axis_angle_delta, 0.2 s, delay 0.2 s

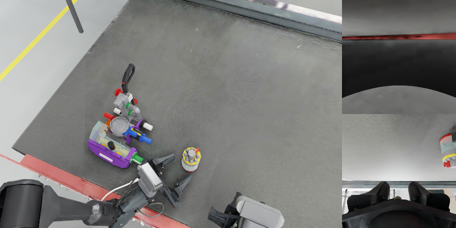R 282 -330 179, 82 -3 -57, 3 100 0, 32. L 346 -143 41, 84 -54 -8, 54 84 0, 62. Camera 131 -195 760, 46 17 -87, 35 -94 0

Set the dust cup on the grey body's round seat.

right rotation: -0.42 -0.68 -0.60 0.1; gripper: 3.3
left position: -0.2 0.3 -0.1; rotation: -0.03 0.70 0.71 0.7; gripper: 6.3
